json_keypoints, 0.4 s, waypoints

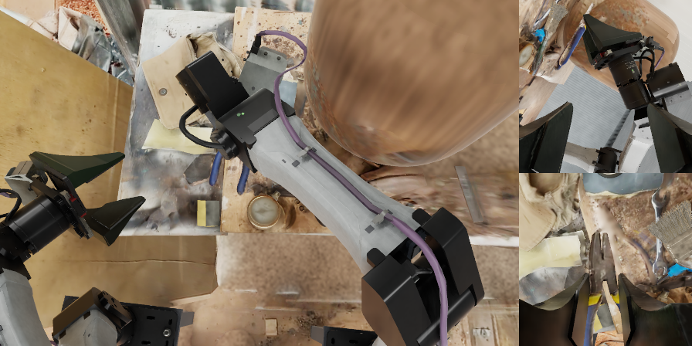R 346 56 129, 58 0 -81, -19 -97 -14, 29. L 204 202 226, 78 -52 -33, 50 21 84, 78. Camera 55 1 778, 32 2 -95, 11 -99 1
{"right": {"points": [276.6, 55.8, 226.7, 350.9, 80.1, 132.4, 341.4, 32.2, 125.5]}, "left": {"points": [110.2, 264.9, 266.5, 228.7, 212.2, 267.9, 179.9, 191.9, 185.0]}}

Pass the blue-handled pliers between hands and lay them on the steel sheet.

{"right": {"points": [249.5, 67.9, 259.4, 303.1, 112.3, 161.1, 298.1, 94.6, 152.4]}, "left": {"points": [110.7, 265.5, 266.5, 229.0, 212.6, 267.9, 180.2, 192.6, 184.9]}}
